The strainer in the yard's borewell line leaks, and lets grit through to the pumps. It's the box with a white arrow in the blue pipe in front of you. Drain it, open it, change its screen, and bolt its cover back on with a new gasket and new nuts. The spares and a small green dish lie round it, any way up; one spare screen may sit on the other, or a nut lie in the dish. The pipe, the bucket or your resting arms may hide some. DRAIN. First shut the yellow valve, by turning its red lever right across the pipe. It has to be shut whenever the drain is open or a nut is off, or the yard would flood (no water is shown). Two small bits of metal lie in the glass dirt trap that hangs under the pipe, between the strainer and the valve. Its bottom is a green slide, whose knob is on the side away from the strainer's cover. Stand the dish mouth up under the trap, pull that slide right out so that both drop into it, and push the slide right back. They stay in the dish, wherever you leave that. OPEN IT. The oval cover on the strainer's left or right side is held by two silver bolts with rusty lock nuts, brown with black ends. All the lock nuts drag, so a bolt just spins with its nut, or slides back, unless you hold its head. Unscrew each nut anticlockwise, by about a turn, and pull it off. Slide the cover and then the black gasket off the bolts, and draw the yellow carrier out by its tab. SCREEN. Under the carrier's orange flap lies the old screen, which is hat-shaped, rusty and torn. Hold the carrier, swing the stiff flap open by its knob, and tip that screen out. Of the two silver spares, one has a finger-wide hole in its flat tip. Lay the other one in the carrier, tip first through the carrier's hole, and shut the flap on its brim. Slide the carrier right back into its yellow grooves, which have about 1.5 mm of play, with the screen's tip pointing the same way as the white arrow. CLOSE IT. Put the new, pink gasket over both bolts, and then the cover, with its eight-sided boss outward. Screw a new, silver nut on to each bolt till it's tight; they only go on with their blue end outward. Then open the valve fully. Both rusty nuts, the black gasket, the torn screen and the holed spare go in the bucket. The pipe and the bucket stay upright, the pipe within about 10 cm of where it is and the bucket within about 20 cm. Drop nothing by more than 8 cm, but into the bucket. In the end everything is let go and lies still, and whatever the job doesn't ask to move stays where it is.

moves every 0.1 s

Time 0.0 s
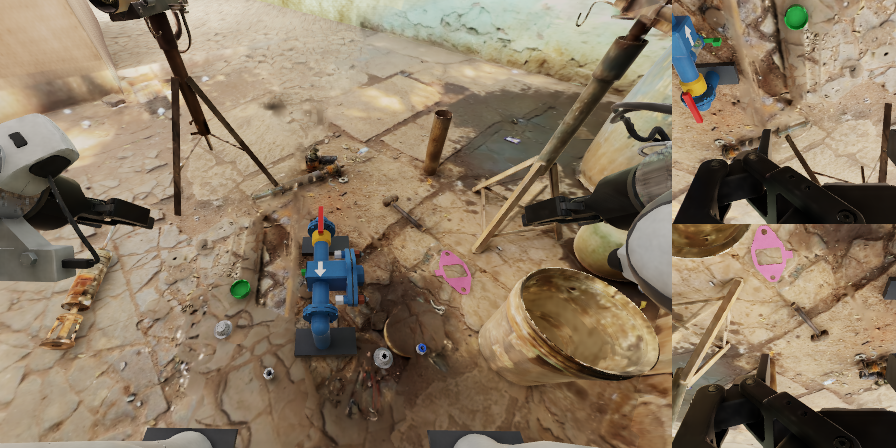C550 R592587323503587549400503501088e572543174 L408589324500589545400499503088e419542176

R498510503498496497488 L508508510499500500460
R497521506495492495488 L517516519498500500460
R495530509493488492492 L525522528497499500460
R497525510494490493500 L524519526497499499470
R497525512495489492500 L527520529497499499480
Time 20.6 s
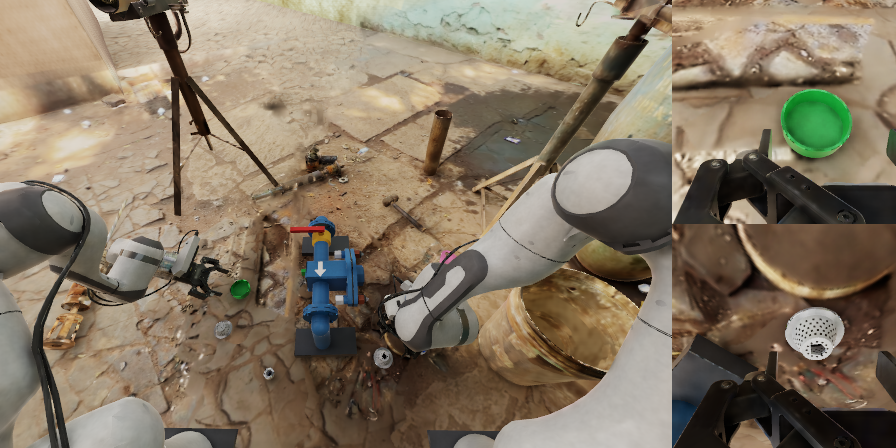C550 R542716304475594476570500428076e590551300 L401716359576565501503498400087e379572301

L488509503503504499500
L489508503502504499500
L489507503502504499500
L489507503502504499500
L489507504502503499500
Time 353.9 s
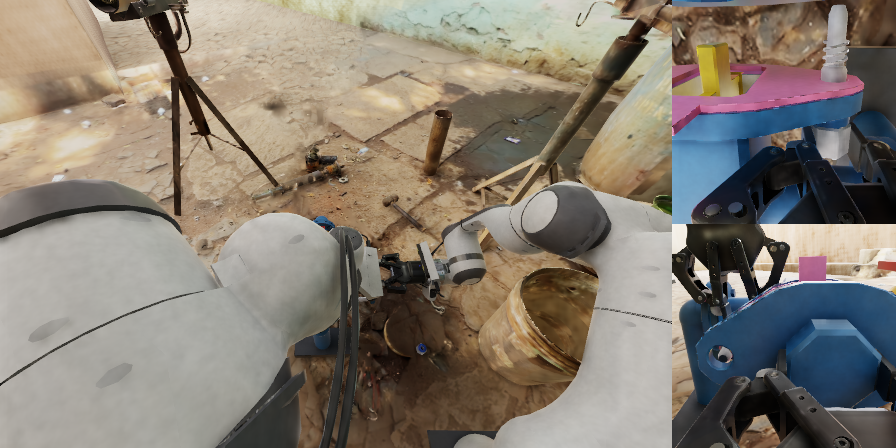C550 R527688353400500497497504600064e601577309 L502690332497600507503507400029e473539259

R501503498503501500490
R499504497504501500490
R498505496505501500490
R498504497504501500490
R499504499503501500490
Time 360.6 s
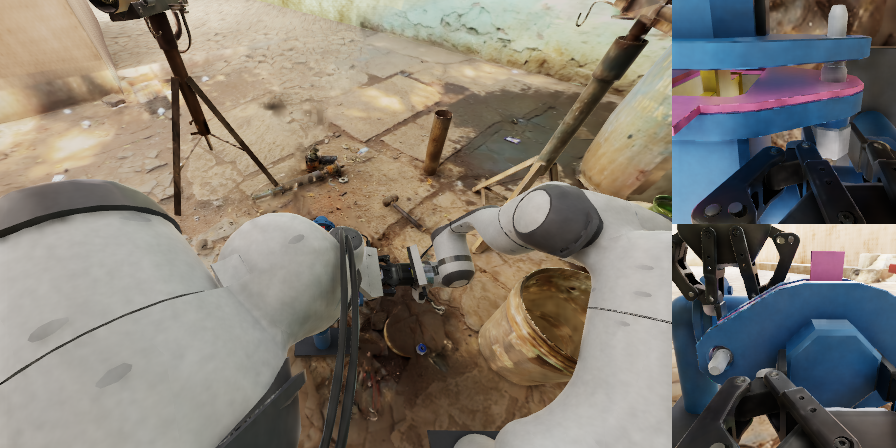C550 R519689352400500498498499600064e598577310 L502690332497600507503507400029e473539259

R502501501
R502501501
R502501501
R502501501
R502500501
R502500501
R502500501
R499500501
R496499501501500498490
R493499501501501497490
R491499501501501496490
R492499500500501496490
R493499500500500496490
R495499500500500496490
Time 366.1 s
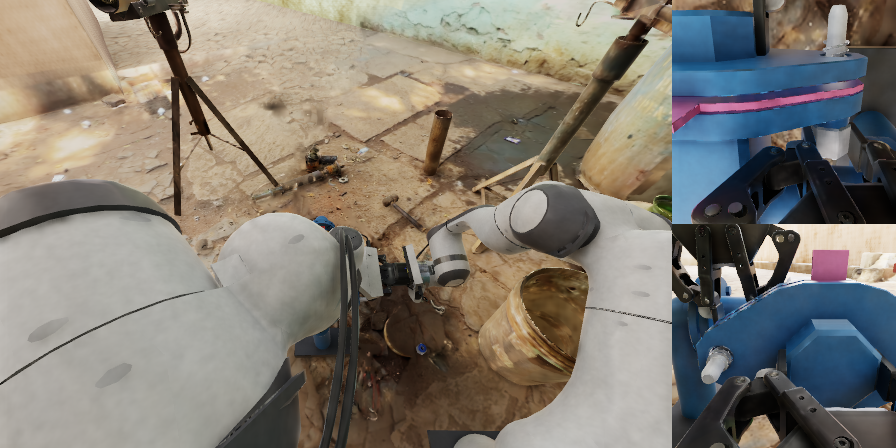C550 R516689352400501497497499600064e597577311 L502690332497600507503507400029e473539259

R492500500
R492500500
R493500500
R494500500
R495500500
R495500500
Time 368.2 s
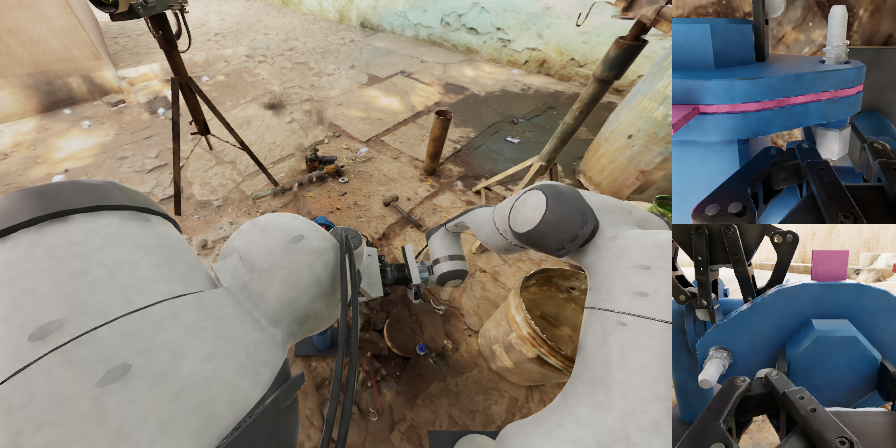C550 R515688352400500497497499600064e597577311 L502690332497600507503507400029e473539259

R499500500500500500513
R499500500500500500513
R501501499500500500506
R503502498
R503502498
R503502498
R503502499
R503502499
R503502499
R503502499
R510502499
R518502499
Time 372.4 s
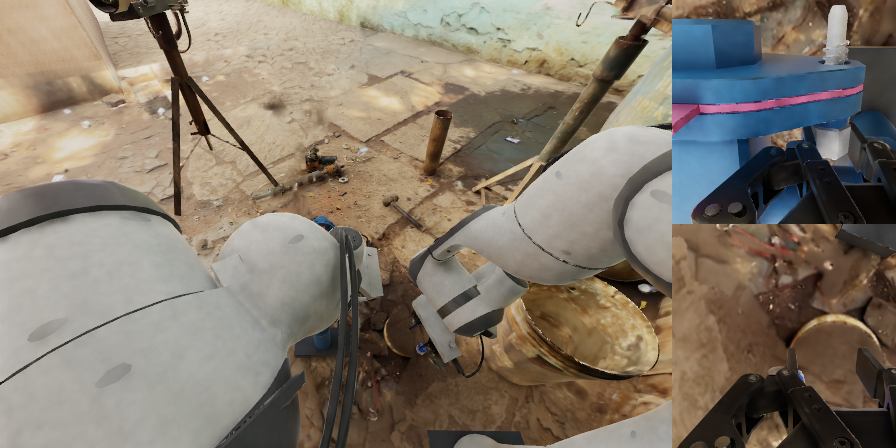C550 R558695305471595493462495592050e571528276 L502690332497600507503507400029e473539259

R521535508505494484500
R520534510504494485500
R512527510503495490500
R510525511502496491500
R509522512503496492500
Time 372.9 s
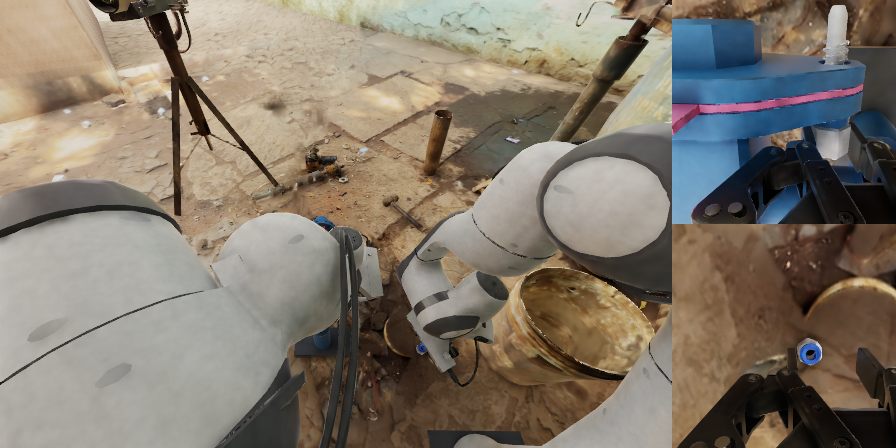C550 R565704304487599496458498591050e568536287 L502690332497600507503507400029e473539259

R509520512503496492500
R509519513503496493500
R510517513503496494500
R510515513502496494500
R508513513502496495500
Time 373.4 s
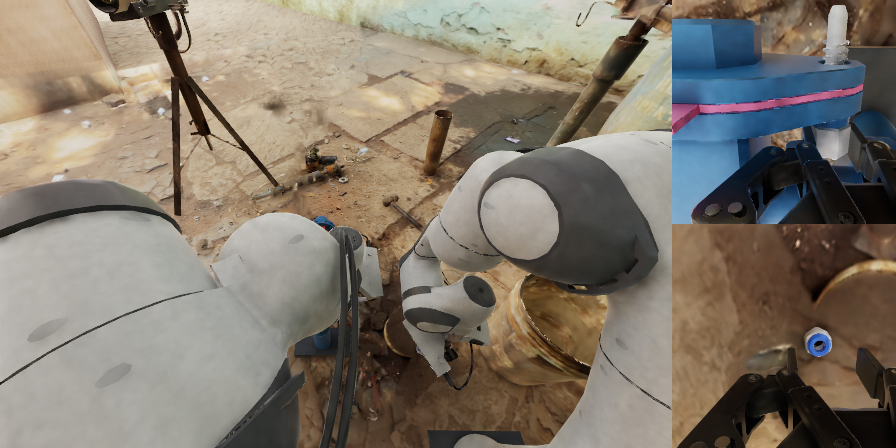C550 R568709304496600497456501590050e560542292 L502690332497600507503507400029e473539259

R507512513503496496500
R508511513503497496500
R505509513503497497500
R502508513502497499500
R500506513502498501500
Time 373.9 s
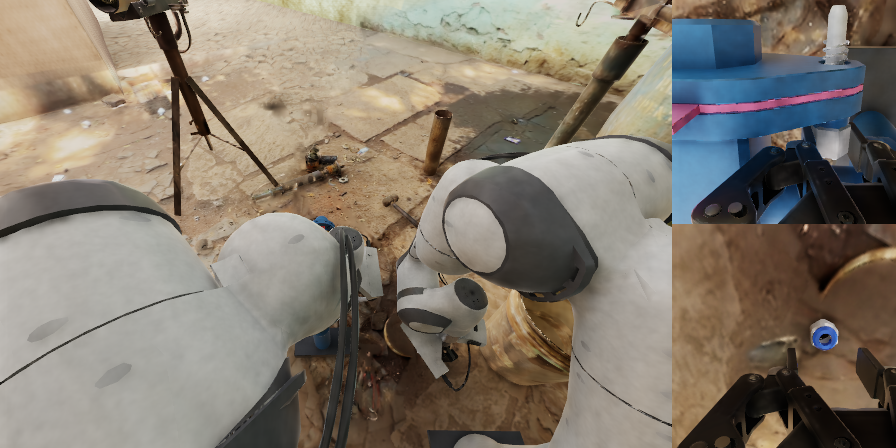C550 R570711304501600498454503589050e554545293 L502690332497600507503507400029e473539259

R501504513502498501500
R501503513502499502500
R501503512502498502500
R501503510
R501503507
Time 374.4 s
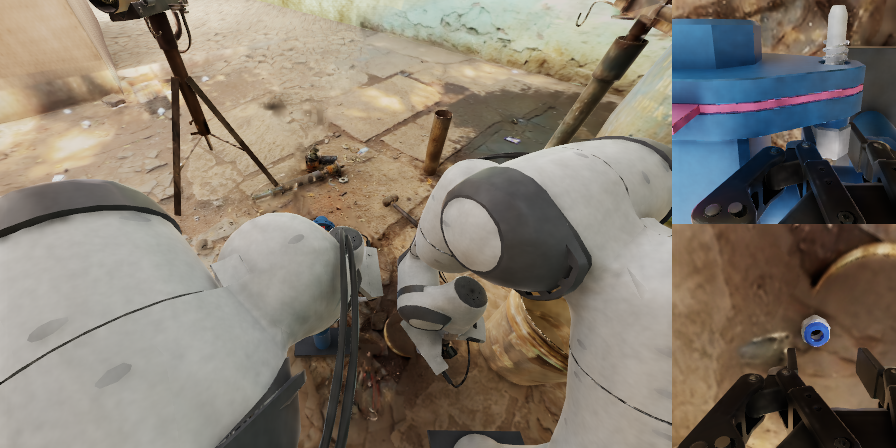C550 R570711307501600499453501588050e554546293 L502690332497600507503507400029e473539259

R500502503
hold
hold
hold
hold
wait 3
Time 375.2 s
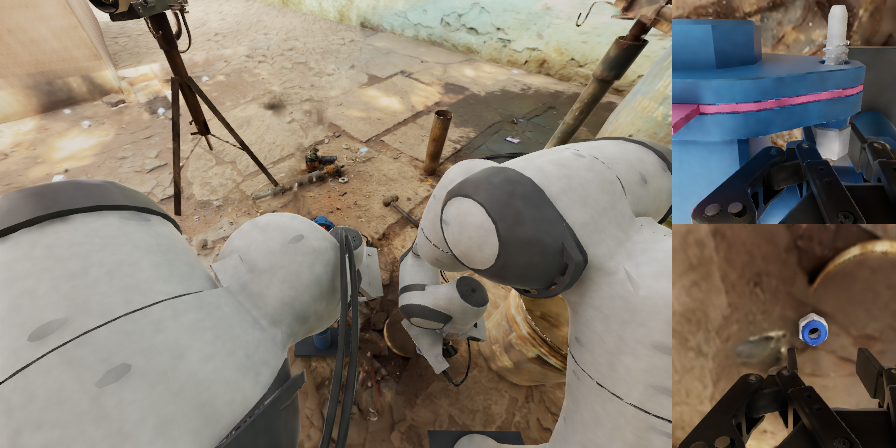C550 R570712307500600499453500588050e554546294 L502690332497600507503507400029e473539259

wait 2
R498513498
R498524497
R500531497500499499500
R503528498500499497500
R504527500500499496500
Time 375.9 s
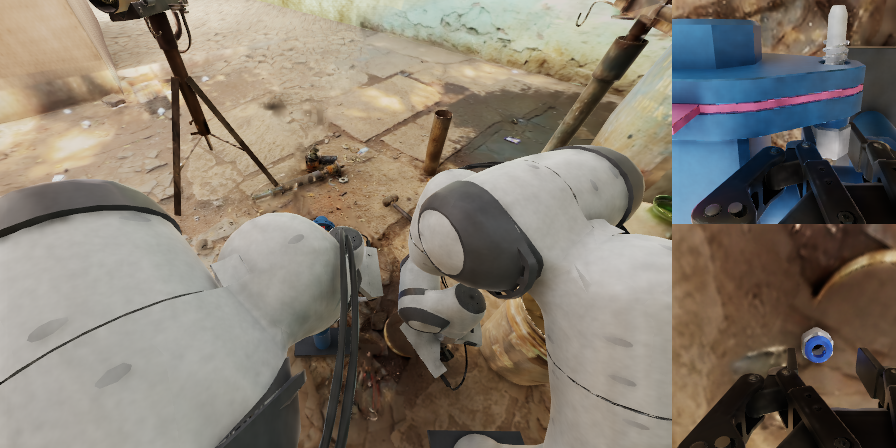C550 R569719306497600499452500588050e549551296 L502690332497600507503507400029e473539259

R504524502501499497500
R504521503501500497500
R505515503501500497500
R505513504501500497500
R504511504
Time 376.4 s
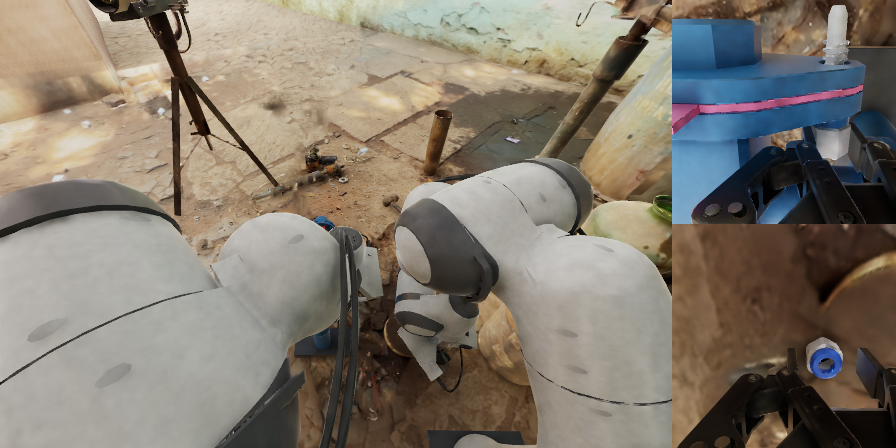C550 R569725306498600498451501587050e544558298 L502690332497600507503507400029e473539259

R504511504
R504511503
R504511503
R504509503
R504506503
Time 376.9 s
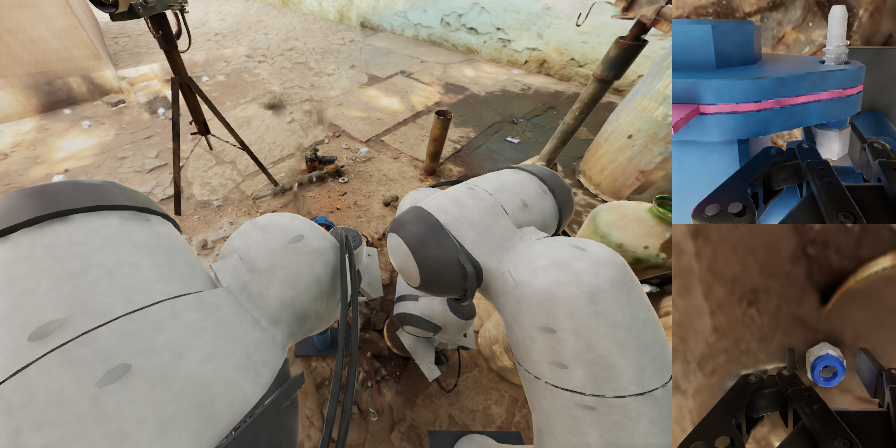C550 R569728306498600498451501587050e543561299 L502690332497600507503507400029e473539259

R504504503
R504502503
R504501503
R503501502
hold
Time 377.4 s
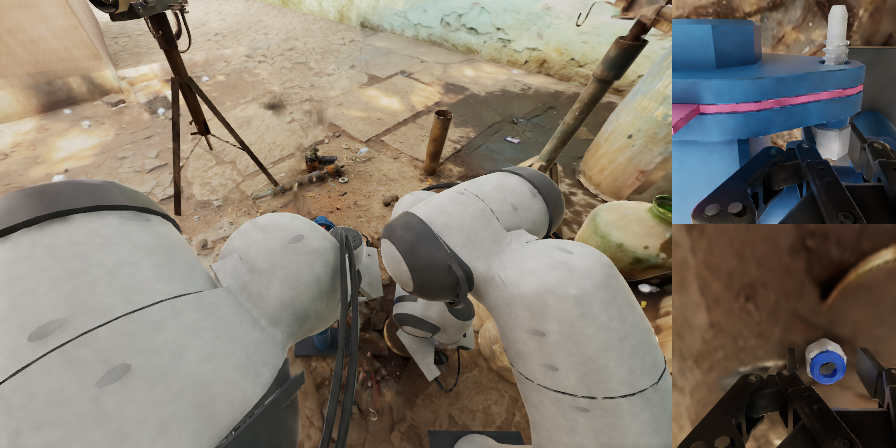C550 R570729306500600499452500587050e541562299 L502690332497600507503507400029e473539259

hold
hold
R500500500500501500460
R500500500500501501460
R500499500500501501460
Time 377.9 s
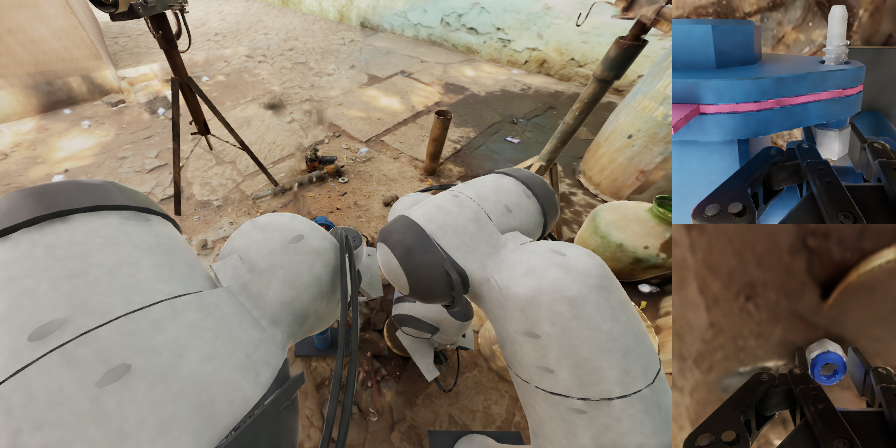C550 R570729306500600500452500587033e540563299 L502690332497600507503507400029e473539259

R500499500500500500464
R500499500500500500470
R500499500500500500470
R500499500500500500470
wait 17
R500482500
R500465500
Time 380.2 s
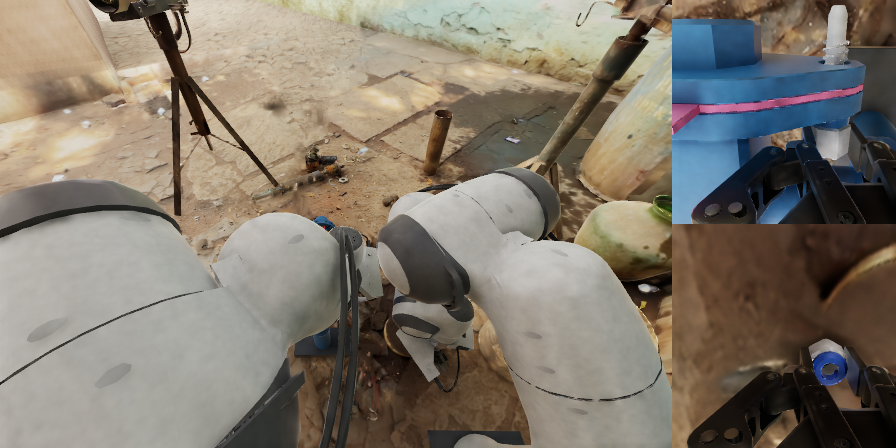C550 R570728307501600500452501587030e541561298 L502690332497600507503507400029e473539259

R491452506500500504490
R480445513501499509490
R468454521502499514490
R463465526503499517490
R463477524502499517490
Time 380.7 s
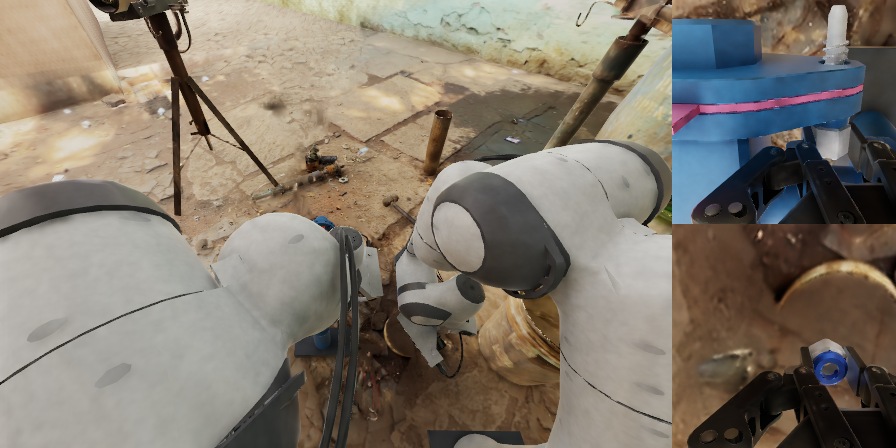C550 R563714314489599502450492586030e553547294 L502690332497600507503507400029e473539259

R459487522501498519490
R456492520500497520490
R459495516500498518490
R460494521500498520490
R460493526501497523490
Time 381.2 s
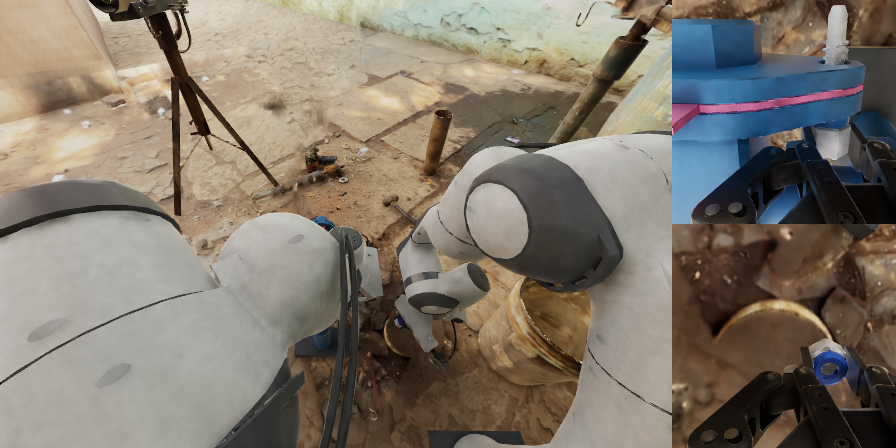C550 R550711323466594505450478584030e560543293 L502690332497600507503507400029e473539259

R462492529501497526490
R467491530501497527490
R474492528501496527490
R478494526501496527490
R483497523501495526490
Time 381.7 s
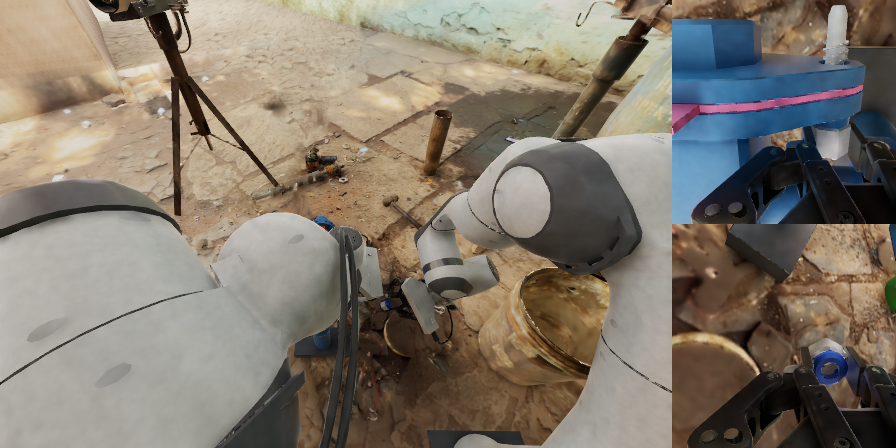C550 R539704335436577507458458581030e570545296 L502690332497600507503507400029e473539259

R486500521500494526490
R488501519500494526490e534536527
R489502518500494527490e535540527
R489501515500494527490
R487500513501493528490
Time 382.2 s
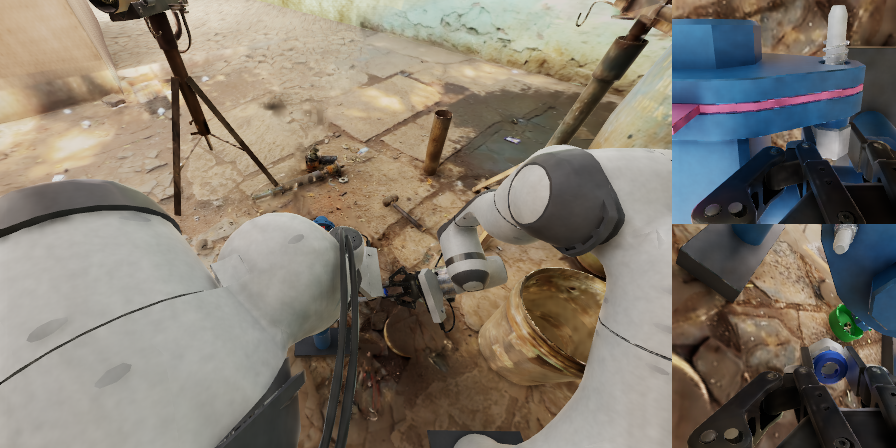C550 R538700344415552507471442576030e582553302 L502690332497600507503507400029e473539259

R484498507501493528490
R483496503500493528490
R481492491500493528490
R479489481500492528490
R480489474500493523490
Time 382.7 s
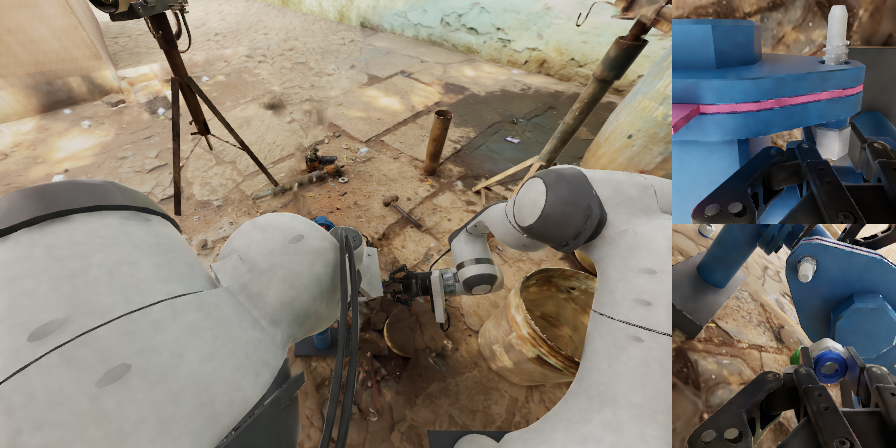C550 R534694344402521503488432572030e592564307 L502690332497600507503507400029e473539259

R483491473499494518490
R485492474499495514490
R487493477498495511490
R488494479498495509490
R489495480497495508490
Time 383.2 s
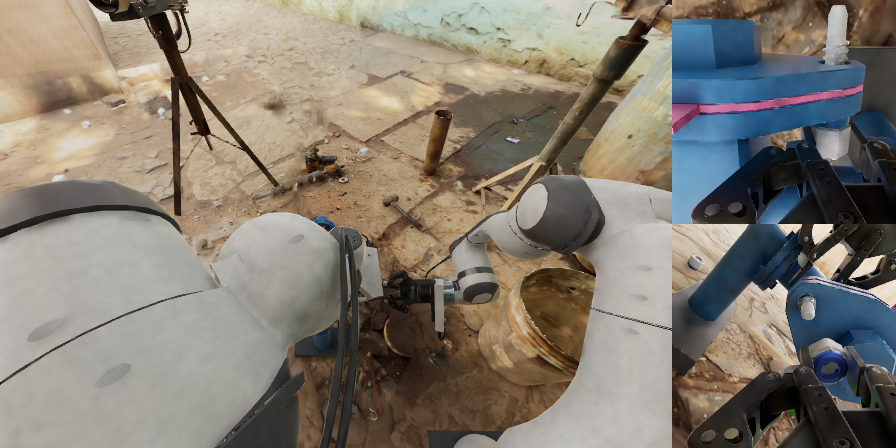C550 R531691339400508501495429570030e596569308 L502690332497600507503507400029e473539259

R490495480497496507490
R491496479497496507490
R491496479497496507490
R491496479497496506490
R492498482520496506490
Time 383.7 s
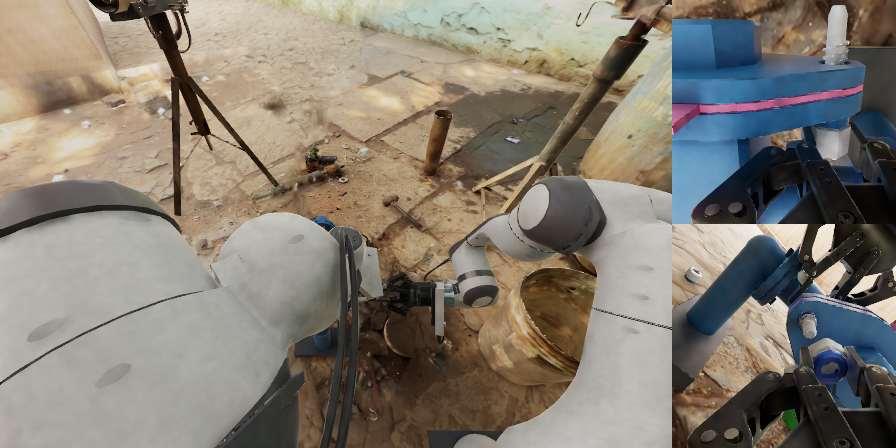C550 R530689336400504501498427568030e597570308 L502690332497600507503507400029e473539259

R493499485544496505490
R494500487561496504490
R495501488567496504490
R495503488550496503490
R494505488552496502490
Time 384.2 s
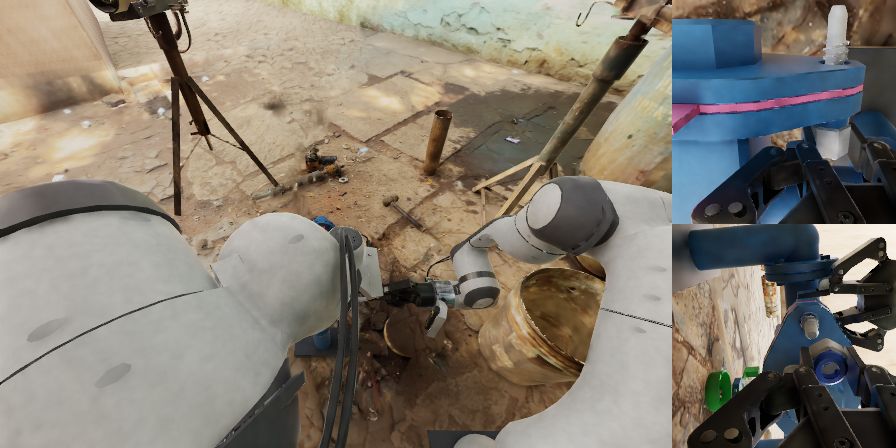C550 R530687335400500501500400502030e600570307 L502690332497600507503507400029e473539259

R493507488558496501490
R493508489567496501490e519509497
R493508489572497501490e521510496
R494507489574497502490
R495507489575497502490
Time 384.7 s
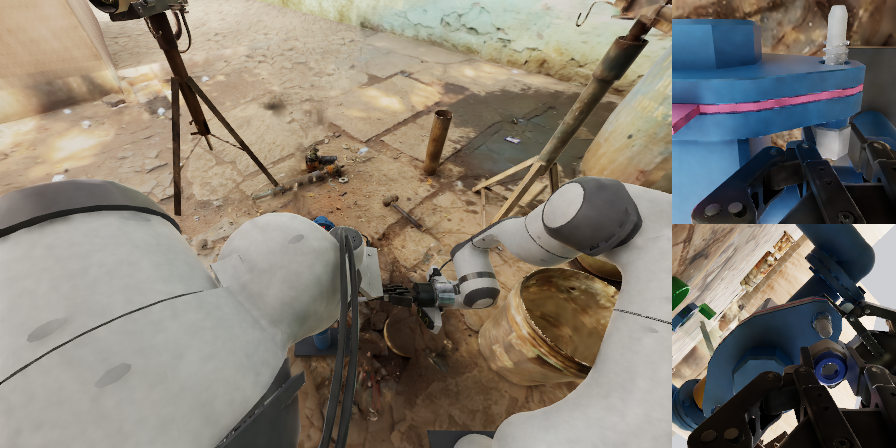C550 R530687335400500500500436423030e605571306 L502690332497600507503507400029e473539259

R494507489553497501490
R493506489530497501490
R492506489513497501490
R491506489505496500490
R491506489501496500490
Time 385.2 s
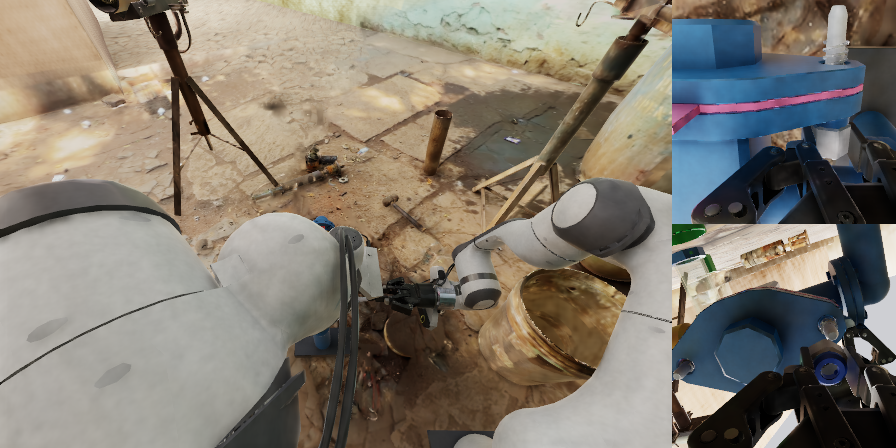C550 R530687335400500501499468405030e608571305 L502690332497600507503507400029e473539259

R492506489499496500490e505508501
R493506491499497501490
R496504494
R499503498
R501501501
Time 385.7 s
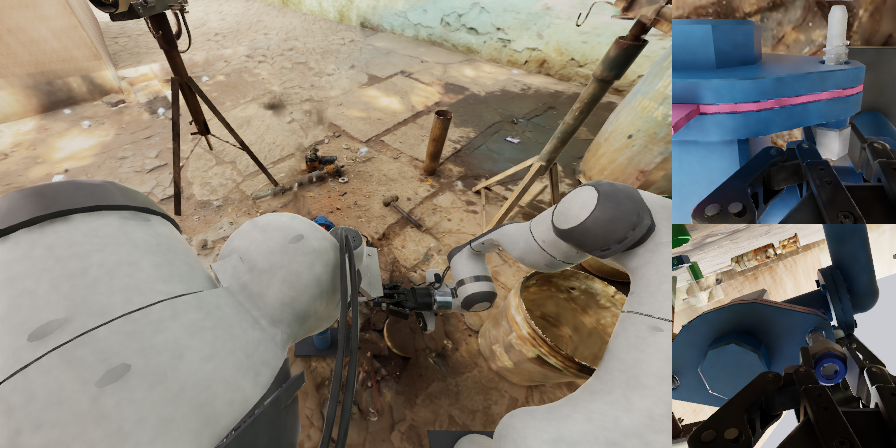C550 R527688332400499498503468405030e609573305 L502690332497600507503507400029e473539259

R502500503
R501500503
R500500503
R499500501
hold
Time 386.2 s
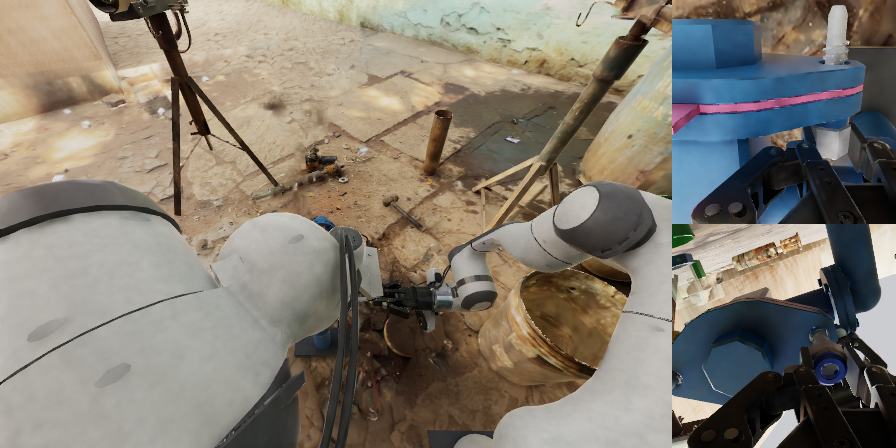C550 R528688332400499498502469405030e609574305 L502690332497600507503507400029e473539259

hold
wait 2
R498501499
R495502499
R496502499 L504500501
R496502500 L507500501
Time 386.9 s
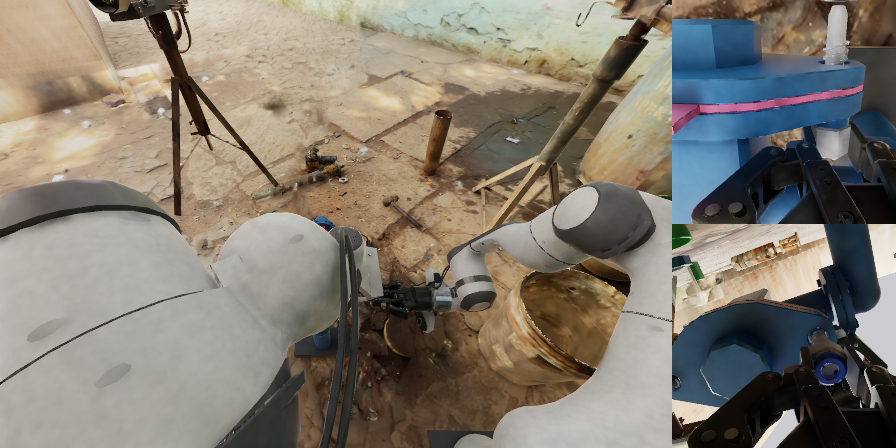C550 R527689332400499498503468405030e610574305 L502690332497600507503507400029e473539259

R495501500e506501497 L507500501
R493501500e508502497 L507500501
R491500500 L507500501
R491498500 L507500501
R490498499 L507500501
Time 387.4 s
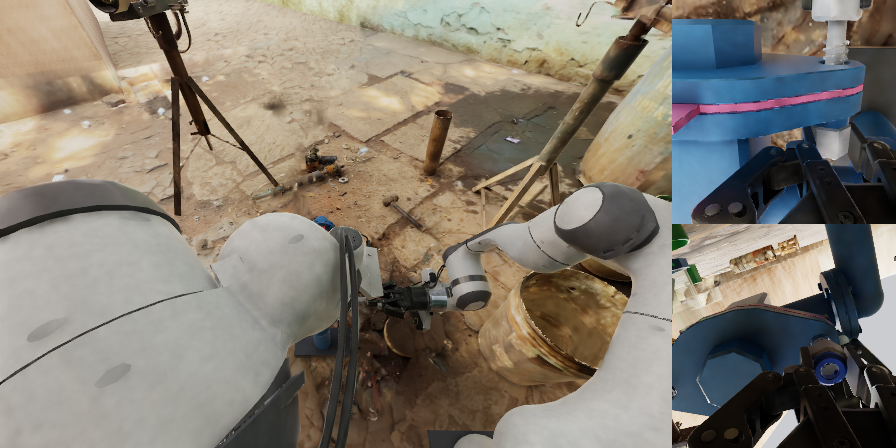C550 R524689332400500496503468405030e610575305 L502690332497600507503507400029e473539259

R488498499e508502496 L507500501
R487498499e510503496 L507500501
R487498499 L507500501
R489498498 L507500501
R486498498 L507500501
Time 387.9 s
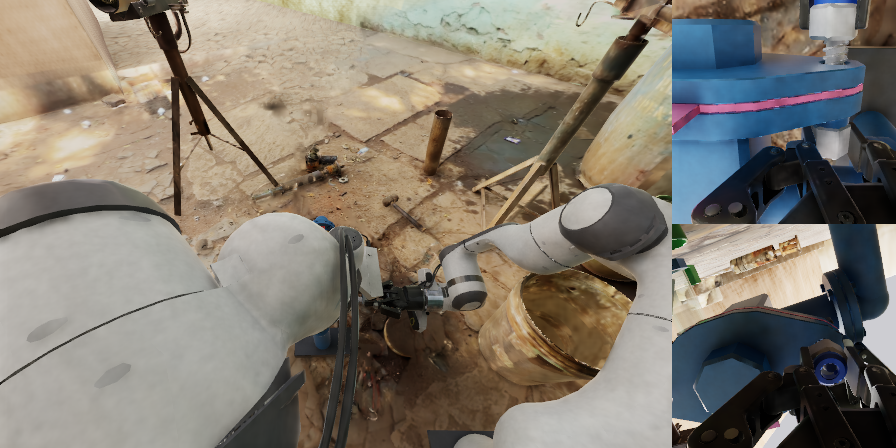C550 R522689332400500497503468405030e612576304 L502690332497600507503507400029e473539259

R483498498e507504497 L507500501
R480498498e508505497 L507500501
R480498498 L507500501
R480497498477500500490 L507500501
R480497498455500500490 L507500501
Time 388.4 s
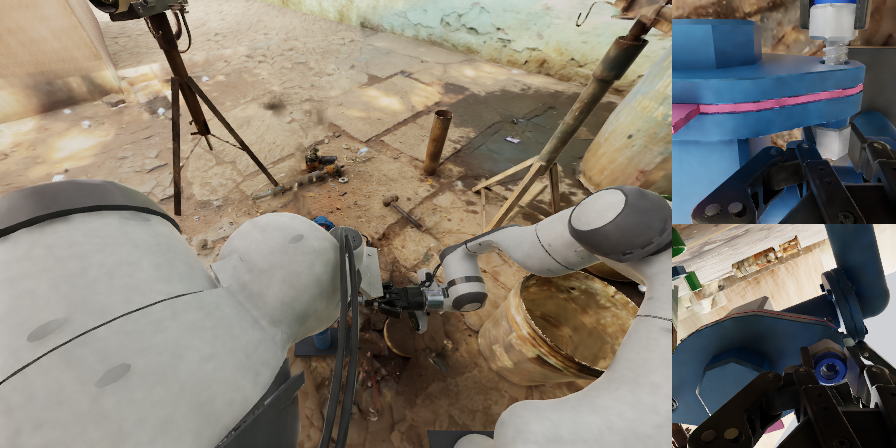C550 R522690332400501498502457410030e615576303 L502690332497600507503507400029e473539259

R480497498439500499490 L507500501
R480497499432500499490 L507500501
R480497499429500499490 L507500501
R481498500427500498490 L507500501
R481498500427499498490 L507500501
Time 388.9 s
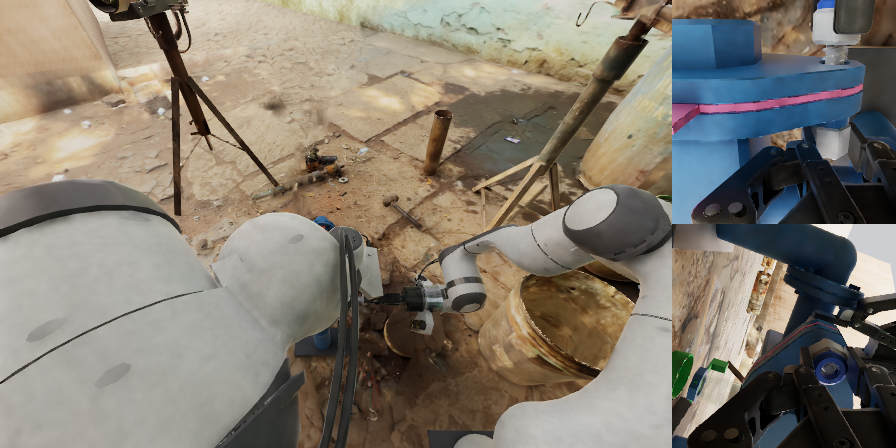C550 R521689331400499498501403475030e613576304 L502690332497600507503507400029e473539259

R482499500426499497490 L507500501
R483500501426499497490 L507500501
R484500501426500497490 L507500501
R485501500426500497490 L507500501
R486501500426500497490 L507500501
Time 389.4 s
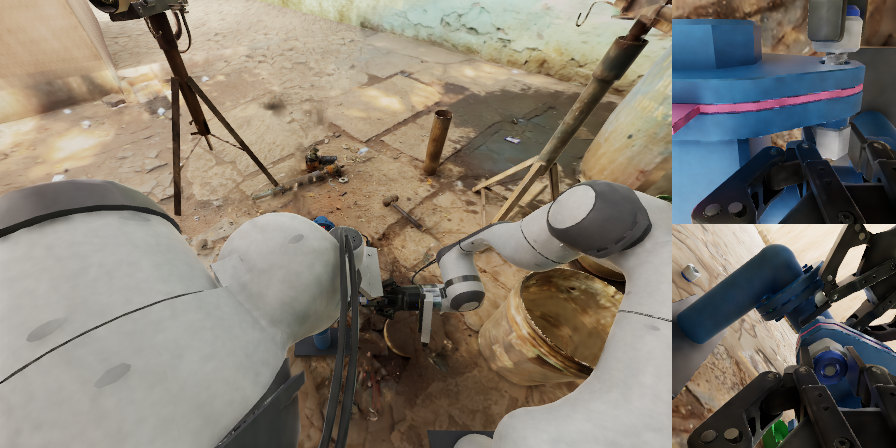C550 R520688332400499497499423564030e607574306 L502690332497600507503507400029e473539259

R486501500425500497490 L507500501
R487501500425500497490 L507500501
R487501500425500497490 L507500501
R487501500425500497490 L507500501
R488501500425500497490 L507500501
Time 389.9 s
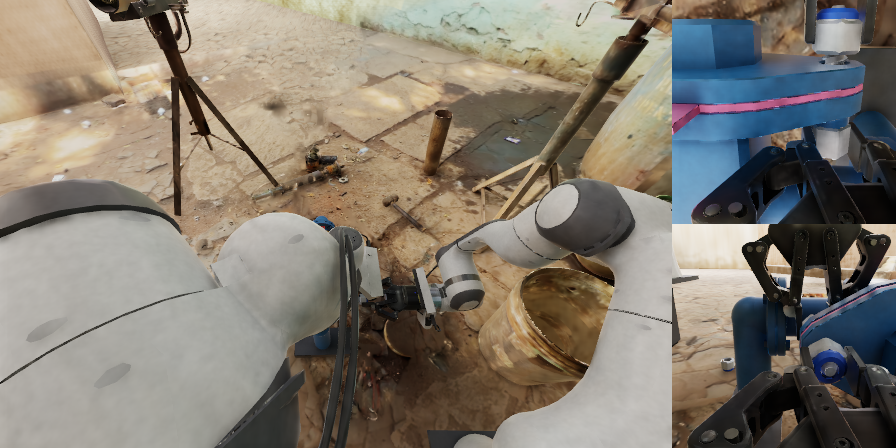C550 R519688332400499497497508600030e603573307 L502690332497600507503507400029e473539259

R488502499425500497490 L507500501
R488501499425500497490 L507500501
R489501499425500496490 L507500501
R489501499425500496490 L507500501
R489501499425500496490 L507500501
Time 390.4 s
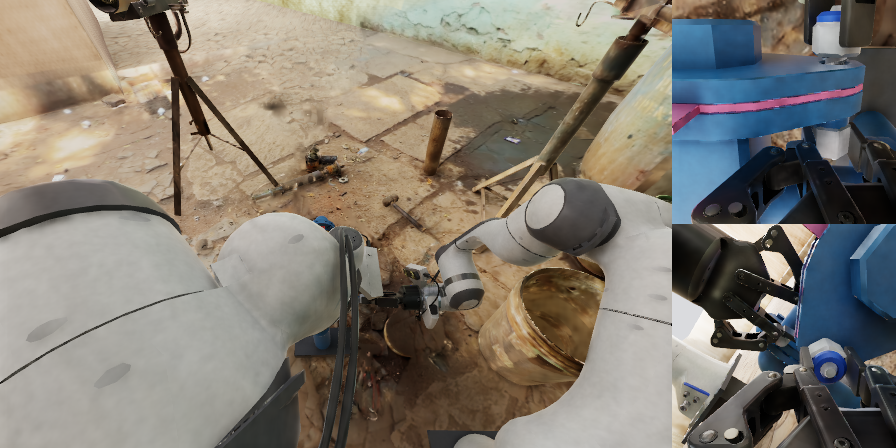C550 R519688332400499496497587550030e600573308 L502690332497600507503507400029e473539259

R489501499425500497490 L507500501
R490501499426500497490 L507500501
R490501498426500497490 L507500501
R490501498426500497490 L507500501
R491500498426500497490 L507500501
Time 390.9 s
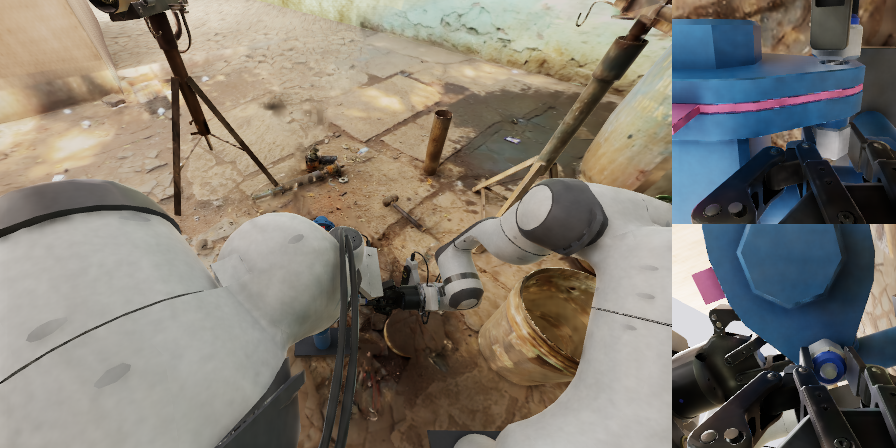C550 R519689332400499496501590457030e597573309 L502690332497600507503507400029e473539259

R491500498426500497490 L507500501
R491500499448501497490 L507500501
R491500499470501498490 L507500501
R492500499487501498490 L507500501
R492500499494501499490 L507500501
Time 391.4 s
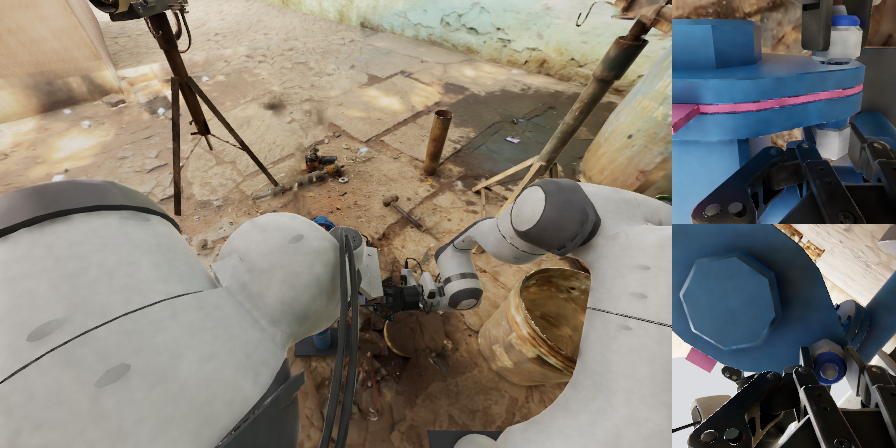C550 R519689332400499496502556417030e595573310 L502690332497600507503507400029e473539259

R492500499497501499490 L507500501
R492500499 L507500501
R492500499 L507500501
R492500499 L507500501
R492500499 L507500501
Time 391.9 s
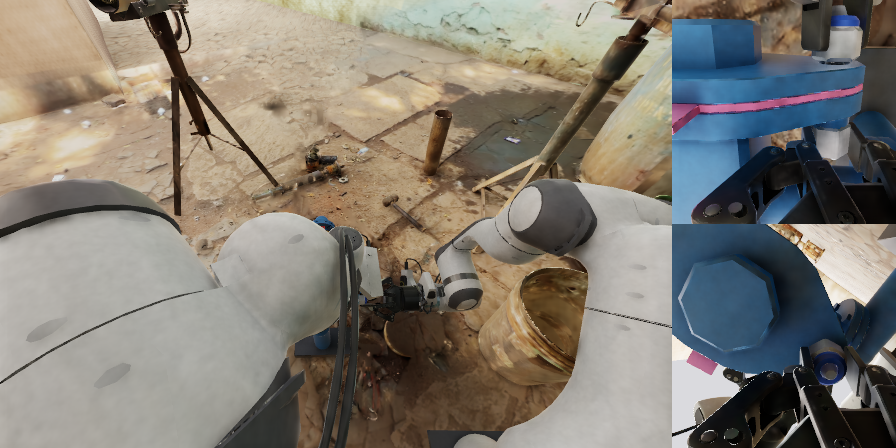C550 R519689332400499497502554416030e594573310 L502690332497600507503507400029e473539259

R492500499 L507500501
R492500499 L507500501
R492500499 L507500501
R492500499 L507500501
R495500499 L507500501
R498500500500500500490 L507500501
L507500501
L507500501
L507500501
R498500500500500500516 L507500501
R498500500500500500516 L507500501
R498500500500500500516 L507500501
R500499501500501500509 L507500501
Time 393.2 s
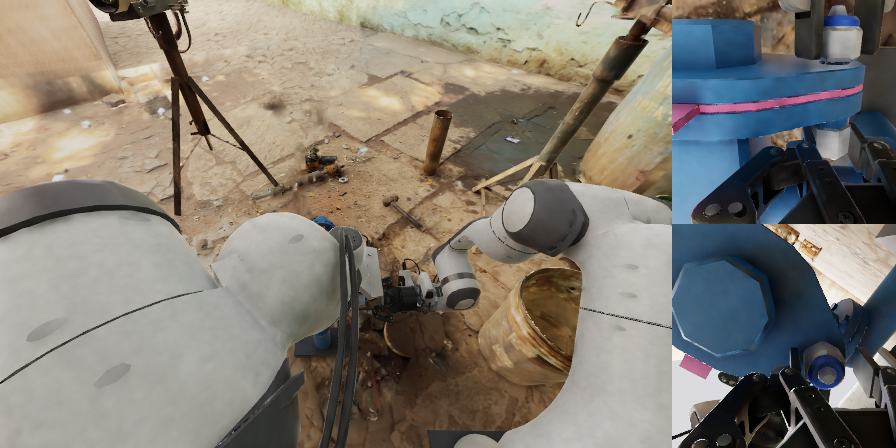C550 R517689331400499495503554416046e592573310 L502690332497600507503507400029e473539259

R504499503 L507500501
R507498504 L507500501
R506498503 L507500501
R504497502 L507500501
R503496501 L507500501
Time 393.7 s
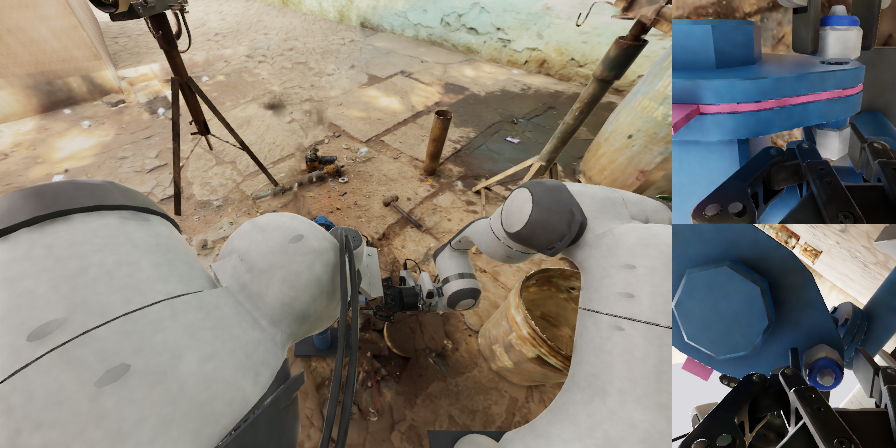C550 R518690332400500497503554416046e592573310 L502690332497600507503507400029e473539259

R501496501 L507500501
R500496500 L507500501
R498496498 L507500501
R497496497501500499500 L507500501
R497496497 L507500501
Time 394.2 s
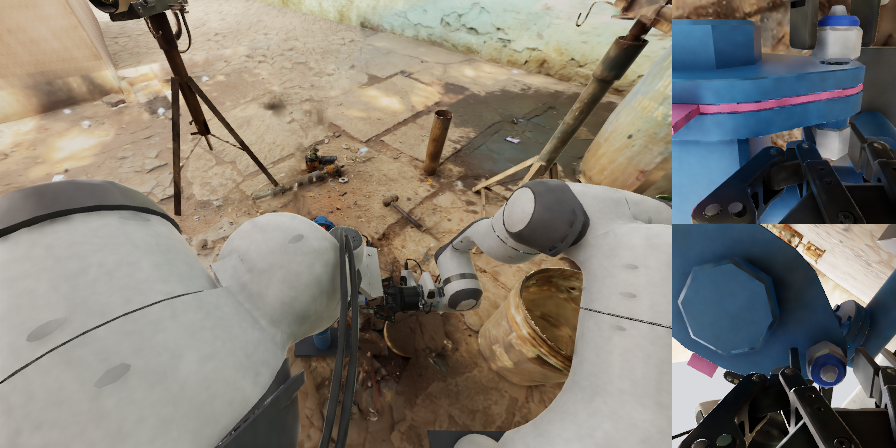C550 R518689332400499497502554416046e593573310 L502690332497600507503507400029e473539259

R497497498 L507500501
R498498498523500499500 L507500501
R498499499545500500500 L507500501
R498499498561500501500 L507500501
R499500497568500500500 L507500501
